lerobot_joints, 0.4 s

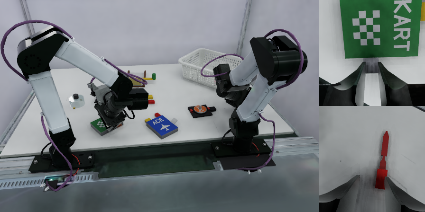R joints 6 70 17 1 52 47, 240 -404 36, 45 -75 -48, -86 -50 -2, 39. L joints -70 86 43 -59 -40 -112, 143 163 34, 53 38 -76, 60 -80 2, 22. Camera -575 52 607, 82 -9 -56, -11 -99 0
{"right_j1.pos": 5.9, "right_j2.pos": 69.5, "right_j3.pos": 17.5, "right_j4.pos": 0.6, "right_j5.pos": 52.3, "right_j6.pos": 47.2, "right_grip.pos": 42, "left_j1.pos": -69.8, "left_j2.pos": 86.2, "left_j3.pos": 43.0, "left_j4.pos": -59.1, "left_j5.pos": -40.1, "left_j6.pos": -111.7, "left_grip.pos": 24}

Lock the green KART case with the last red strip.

{"right_j1.pos": 5.3, "right_j2.pos": 69.6, "right_j3.pos": 16.9, "right_j4.pos": 1.4, "right_j5.pos": 57.3, "right_j6.pos": 46.9, "right_grip.pos": 42, "left_j1.pos": -69.8, "left_j2.pos": 86.2, "left_j3.pos": 43.0, "left_j4.pos": -59.1, "left_j5.pos": -40.1, "left_j6.pos": -111.7, "left_grip.pos": 13}
